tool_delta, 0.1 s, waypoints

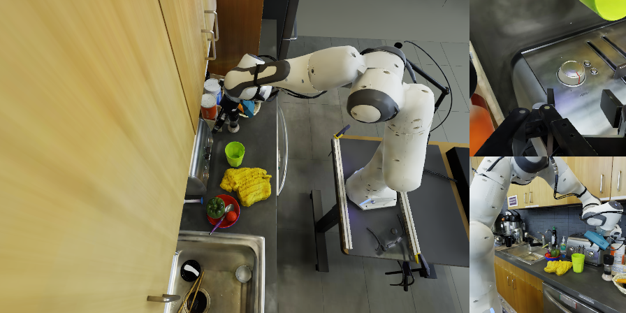R -88 940 616, -46 81 -37, -11 -47 -88, 52. Camera 1226, 0 89 45, 100 1 0

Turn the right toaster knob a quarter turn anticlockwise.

R515505526506495498499
